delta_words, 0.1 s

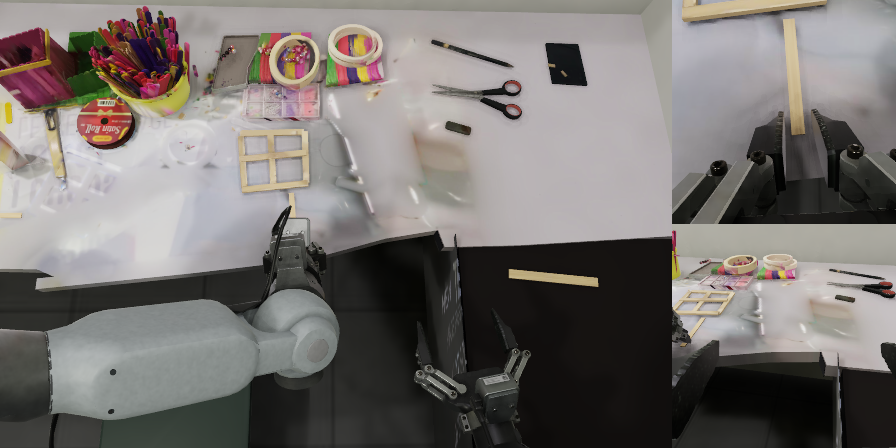R 185 702 101, -17 27 95, 98 0 17, 100. L -37 841 244, -5 81 58, 100 0 9, 17. Camera 854, 4 95 31, 100 -4 0

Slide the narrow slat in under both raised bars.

L left 1 up 9 away 3 tipaway 6 open 1
